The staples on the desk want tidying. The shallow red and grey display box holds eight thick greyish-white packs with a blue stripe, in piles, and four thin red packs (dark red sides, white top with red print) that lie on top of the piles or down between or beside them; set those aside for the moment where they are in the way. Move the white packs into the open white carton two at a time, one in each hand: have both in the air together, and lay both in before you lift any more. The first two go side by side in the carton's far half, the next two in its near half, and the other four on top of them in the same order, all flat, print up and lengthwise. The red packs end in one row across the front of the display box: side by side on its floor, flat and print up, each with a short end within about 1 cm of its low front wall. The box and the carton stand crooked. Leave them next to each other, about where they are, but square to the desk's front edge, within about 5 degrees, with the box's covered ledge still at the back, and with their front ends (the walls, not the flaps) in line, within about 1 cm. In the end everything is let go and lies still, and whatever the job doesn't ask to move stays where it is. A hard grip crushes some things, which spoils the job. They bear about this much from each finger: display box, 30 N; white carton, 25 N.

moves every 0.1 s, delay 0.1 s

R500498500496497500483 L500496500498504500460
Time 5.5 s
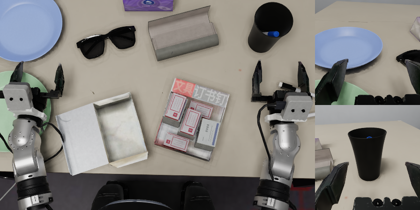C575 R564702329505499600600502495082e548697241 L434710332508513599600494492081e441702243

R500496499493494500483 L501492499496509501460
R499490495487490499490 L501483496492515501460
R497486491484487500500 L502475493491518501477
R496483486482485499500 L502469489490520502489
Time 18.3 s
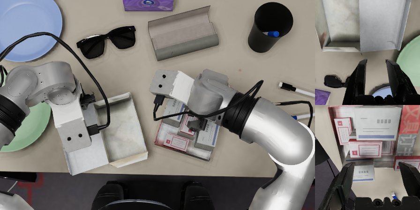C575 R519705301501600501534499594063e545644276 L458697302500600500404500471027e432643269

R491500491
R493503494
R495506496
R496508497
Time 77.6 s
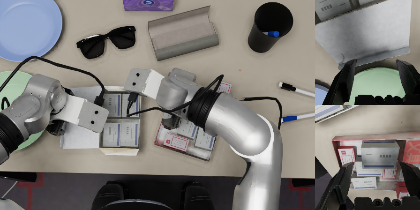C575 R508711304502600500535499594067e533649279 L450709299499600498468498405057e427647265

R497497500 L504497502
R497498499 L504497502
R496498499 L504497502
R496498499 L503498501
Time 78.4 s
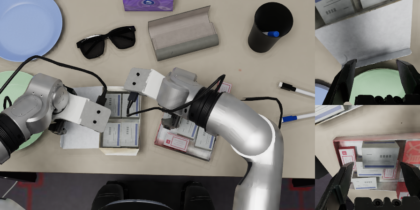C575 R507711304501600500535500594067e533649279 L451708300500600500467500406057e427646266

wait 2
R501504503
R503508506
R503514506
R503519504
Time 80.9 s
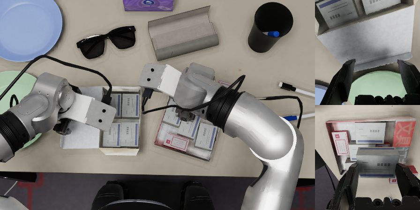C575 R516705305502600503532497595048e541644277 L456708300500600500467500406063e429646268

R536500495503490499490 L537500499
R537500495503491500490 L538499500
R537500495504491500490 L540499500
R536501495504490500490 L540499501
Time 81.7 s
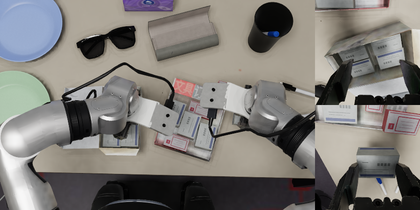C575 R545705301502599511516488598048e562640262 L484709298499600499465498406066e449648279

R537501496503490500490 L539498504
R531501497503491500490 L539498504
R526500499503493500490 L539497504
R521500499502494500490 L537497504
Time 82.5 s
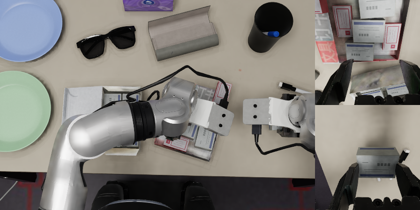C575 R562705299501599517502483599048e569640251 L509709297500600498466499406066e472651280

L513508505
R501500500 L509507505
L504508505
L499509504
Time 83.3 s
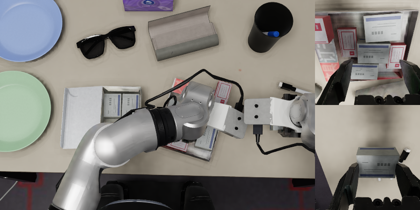C575 R562705299500599517503483599048e569640251 L516714297501600498467498406066e480656277

L498506503
L497504503
L496503503
L496503503
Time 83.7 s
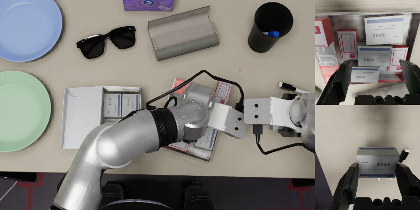C575 R562705299500599517503483599048e569640251 L517715297501600498467499406066e481657277

L496502503
L496502503
L497502502
L498501501
hold
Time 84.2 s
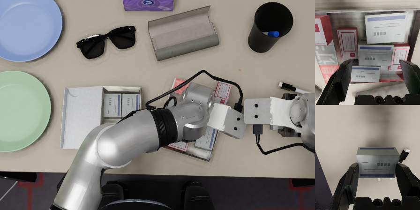C575 R562705299500599517503483599048e569640251 L516716297500600499467499406066e481657277

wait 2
R510500500 L500505500
R520500500 L500509501
R517500500 L500515501
R509501500 L501518501
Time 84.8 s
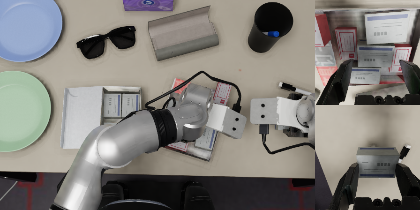C575 R566705299500598517503483598048e570641251 L516718298500600499467499406066e481659277

R502501499 L501513501
R502501498 L501506501
R501501498
R501501499
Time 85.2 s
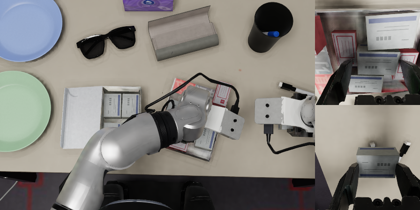C575 R567705299500598517503483598048e570641250 L516722298500600499467499405066e481661276

hold
hold
L501501500500501500472
L501500500500501500472
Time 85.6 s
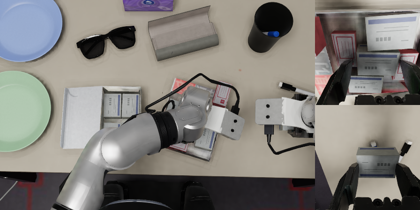C575 R567705299500599517503483599048e570641250 L516722298500600499467499406061e481661276

L500500500500500500483
L500500500500500500491
L500500500500500500491
L500500500500500500491
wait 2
L500489500
L500479500
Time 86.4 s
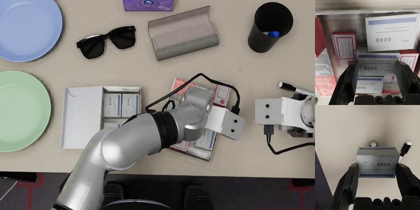C575 R567705299500599517503483599048e570641250 L516722298500600500466500406047e481661276

L500466499
L500460498
L500466497
L489476499500497499490
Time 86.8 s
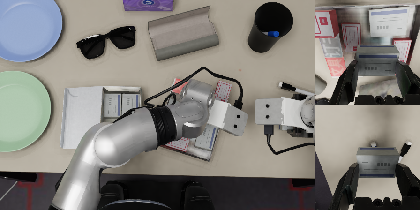C575 R567705299500599517503483599048e570641250 L515711299499600501466501406047e479654277

L478483501501494499490
L466489504503492498490
L465494503504492498490
L464497503505492498490
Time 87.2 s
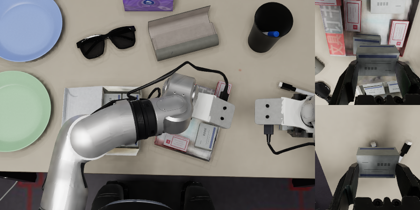C575 R567705299500599517503483599048e570641250 L506706301500600503474503403047e471649280

L465498502504492499490
L464498502504492498490
L465498504505492498490
L468499503504493498490
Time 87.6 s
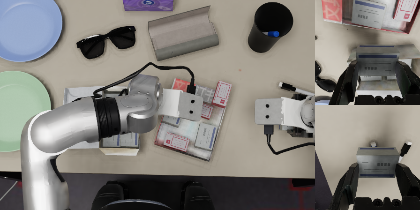C575 R567705299500599517503483599048e570641250 L491706303500600509486509401047e457648281

L474499503504495499490
L479498503503495499490
L483498503503496499490
L486499502502497499490
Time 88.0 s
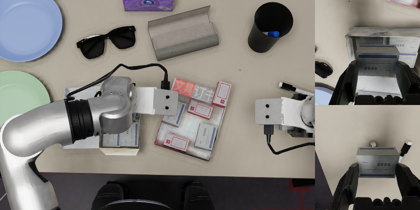C575 R567705299500599517503483599048e570641250 L481706305499599513493513401047e448648279

L490499501502498499490
L493499501
L494499502502499499490
L493499502502498499490
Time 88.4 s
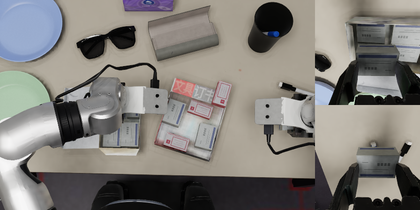C575 R567705299500599517503483599048e570641250 L477706305499599515496515401047e444649278

L494498502
L494498502501498499490
L495498503
L498498502
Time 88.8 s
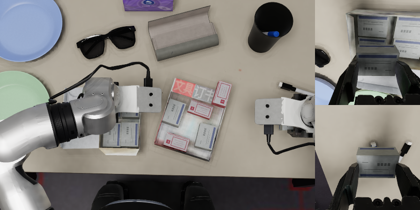C575 R567705299500599517503483599048e570641250 L474706306498599516499516401047e442649277

L500498502e497504499
L501498502e497505500
L502497502
L503495502502500498490
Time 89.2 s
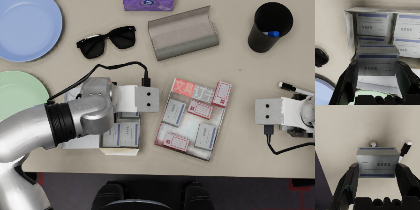C575 R567705299500599517503483599048e570641250 L473707306498599515499515401047e442650277

L502496502
L502498501
hold
hold
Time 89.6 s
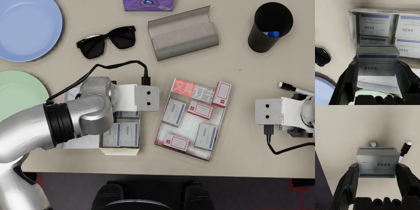C575 R567705299500599517503483599048e570641250 L474706306499599516500516401047e441650277

hold
hold
L499504501501502500490
L499508502501504500490
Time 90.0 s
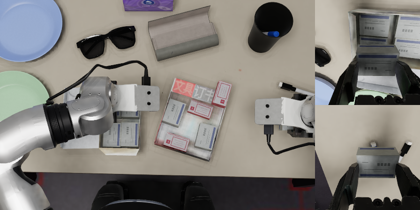C575 R567705299500599517503483599048e570641250 L474706306500599516500516401047e441650277

L497516502500503500490
L495521503
L495520503
L497516503
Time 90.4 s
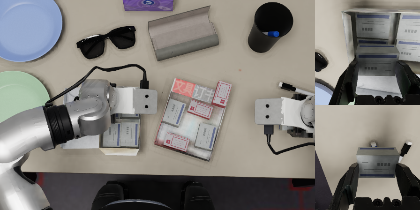C575 R567705299500599517503483599048e570641250 L473711307500599516497516401047e440653277

L498509502
L499504501
R497500500 L499501501500501501514
R494500500 L499501500500500501510
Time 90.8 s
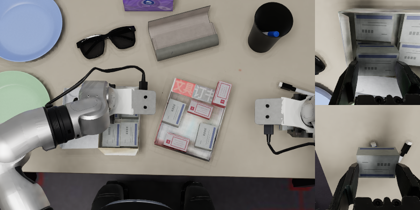C575 R567705299500599517503483599048e570641251 L472714307501599517497517401049e440655277

R479501501 L500501500500500501506
R465501502
R464500502
R462499501 L500495499
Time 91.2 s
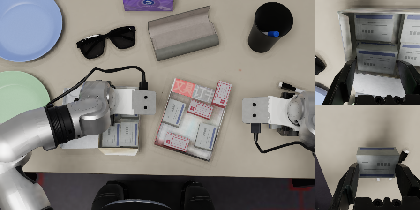C575 R560705300501599517502483599048e568640253 L472714307500599517497517401057e440655277

R462500502 L500489498
R457500502 L500485496
R470499501 L500489496
R471498501 L495495496499502499500
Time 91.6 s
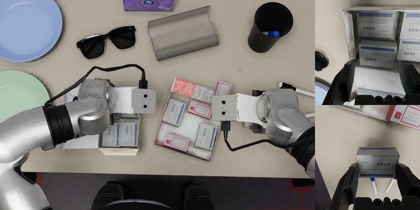C575 R546705301501599516501484599048e565640259 L472711307499599517497517402057e440653277

R467498502 L490498497498503499500
R457499503 L486498498498504499500
R471498502 L491499498499503500500
R472498502 L481499497498505500500
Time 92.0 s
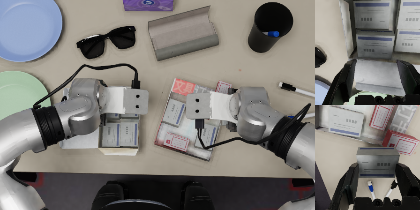C575 R535706302501599516501484599048e559640266 L468710307501599515495515401057e436651275

R468497504 L471499495497507500500
R458497504e474509520 L461499495496509501500
R472496504e483508513 L476500495497508501500
R473496505 L475500496497509501500
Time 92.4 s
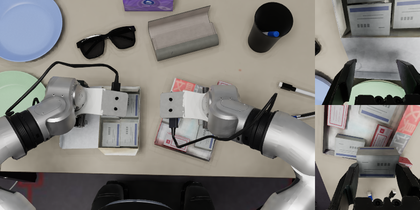C575 R523706302501599515501485599048e551642272 L458710306501599512489512401057e430650270

R468496506 L469500495496509500500
R459498505 L459499495495509501500
R473497505 L473500495496507501500
R473496506 L472501494496507501500
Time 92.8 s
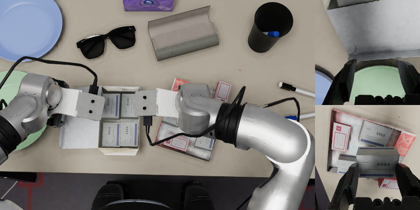C575 R511706304501599515501485599048e543645277 L447709305501600508480509402057e425649264

R468495505 L467502493495508501500
R458496505 L458501493494508501500
R473496506 L472502494495507501500
R476496506 L480501495497505500500
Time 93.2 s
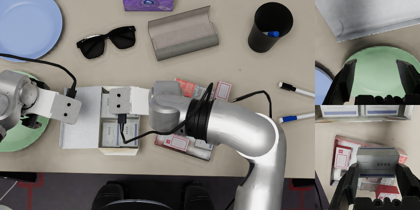C575 R498706305501599516501484599048e531646279 L435709304500600503470503405057e422650261

R476496506 L485502495497503500500
R472497505 L485502496497502500500
R478497507 L487502496498502500500
R483497507 L490501496
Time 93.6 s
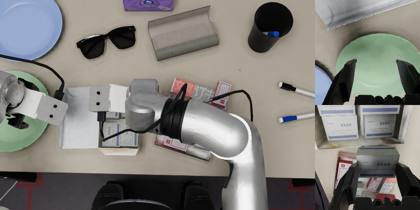C575 R490706306501599516502484599048e523647279 L431709304500600502467502406057e422650260

R489497506 L493502496498501500500
R492498506 L496502497
R493498505 L497502497
R492499505 L499502497
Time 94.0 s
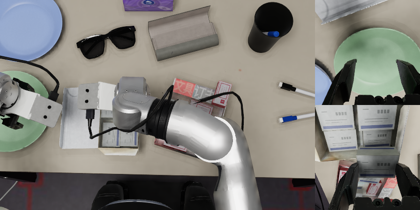C575 R486706306500599516503484599048e518648278 L429708303500600501466501406057e422650260

R493498505 L499503498
R493499505 L499503498
R494498505 L500502498
R496498505
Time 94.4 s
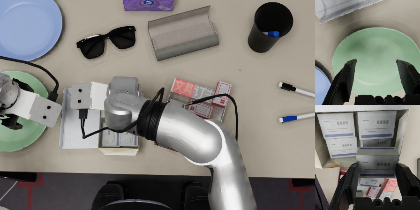C575 R483706307500599516503484599048e515648277 L429709303500600501466500406057e422650260

R500498505
R501498505
R502498504
R502498504
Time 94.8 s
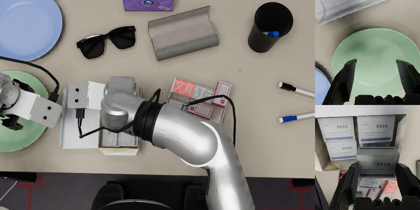C575 R482706307500599516503484599048e513649277 L429709303500600500465500406057e422650260

R502498504
R502498503
R501499502
hold
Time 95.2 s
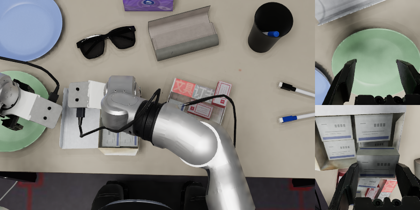C575 R482706308501599517503483599048e513649277 L429709303500600500465500406057e422650260

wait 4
R499500500
R499502499
R499504500
R499512500
R500520500
R500522501
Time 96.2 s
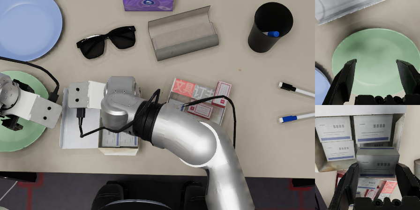C575 R482708308501598517502483598048e513650277 L429709303500600500465500406057e422650260

R501520502
R500512502
R500507501
R499503500500499500514
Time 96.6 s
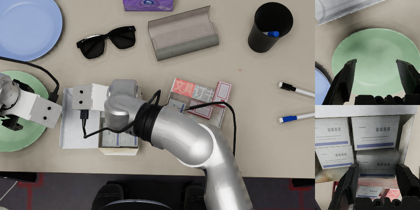C575 R483713309501598517503483598048e513654277 L429709303500600500465500406057e422650260

R499503498500499500510
R500503498500499500506
R500503498
R500502498
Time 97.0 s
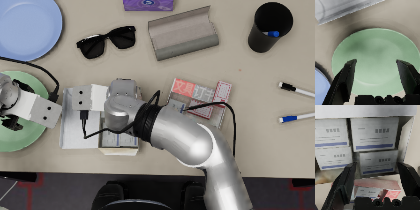C575 R482714309500598518501482598058e513654277 L429709303500600500465500406057e422650260

hold
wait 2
R499492497
R499484496
R502485496499501500510 L505500500
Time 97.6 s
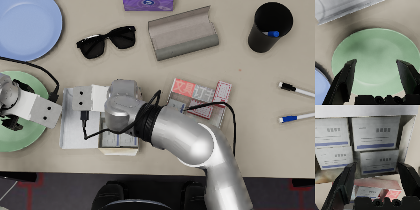C575 R483713308501598518501482598058e513653277 L429709303500600500465500406057e422650260

R505491496498501500510 L511500501
R519497492497503500506 L525499501
R530498490496504500500 L536498502
R530499488496504500500 L537498502
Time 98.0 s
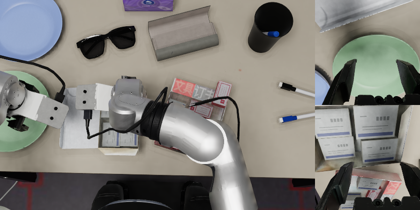C575 R487710307501599517505483598067e518651278 L433710302499600499466499406057e422650261

R529499485495503501500 L537498502
R531499485495504501500 L538498503
R537499485495505501500 L541497503
R521499488496502501500 L528497503
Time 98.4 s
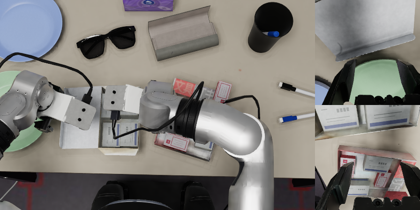C575 R500710303502599512512488599067e531650279 L446710301499600498465498406057e425649265

R521499488496502501500 L527497503
R526499488496503502500 L531497503
R536499486495505502500 L540497503
R522498489497502502500 L527496503
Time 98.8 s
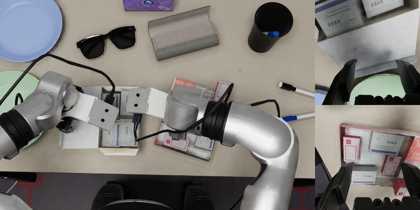C575 R511710299503600507518493598067e541650278 L456710301499600498465498406057e429649269

R517501490497501502500 L525496503
R516504490497502502500e516494493 L525496504
R521504491497503502500e518494491 L529496504
R518505490496502501500 L524495504
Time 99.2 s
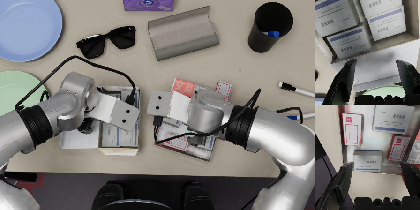C575 R520711296502600504522496597067e549649275 L466710300499600498465498406057e435650273

R513504493497501501500 L519495504
R507507494 L515495504
R504508497 L512496504
R502509499 L510496505
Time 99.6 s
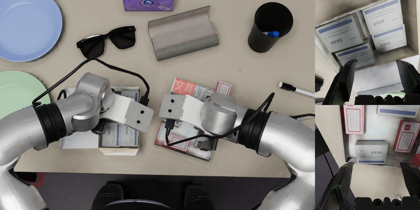C575 R524713293501600500524500597067e553648273 L472710300499600498466497406057e439650276

R502508500 L510496505
R502508500 L509496504
R502508500500501501500 L510495504
R502506500 L508495504
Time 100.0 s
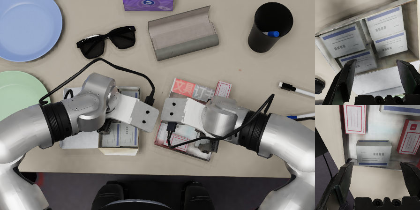C575 R525715293501600500524500597067e553650273 L474710300499600498466497406057e440650277

R501503501 L506495505
L504496505
L504496504
L504496504
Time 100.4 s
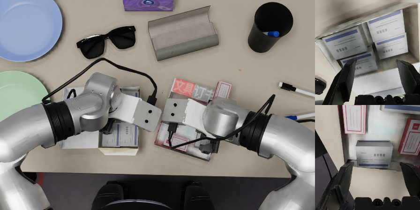C575 R525717293500600500524500597067e554651272 L475710300499600498466498406057e441650277

L503496504
L502497503
L501498502
L501499501
